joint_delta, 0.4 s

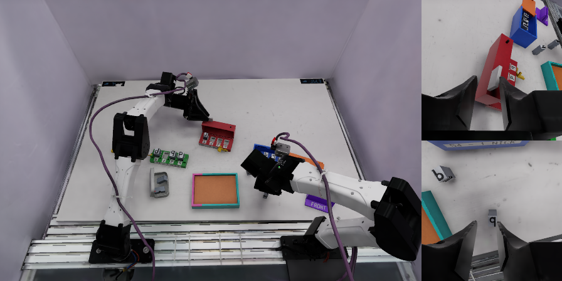R joints 49 71 42 -47 29 64, 190 -172 75, 51 -16 -84, -32 -95 -2, 29. L joints -12 152 133 -46 79 40, 489 31 92, -13 -97 -18, -91 5 41, 35. Camera -172 7 881, 56 1 -83, -2 -100 -2

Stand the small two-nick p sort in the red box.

R494498493483481509501 L500500500500500500501
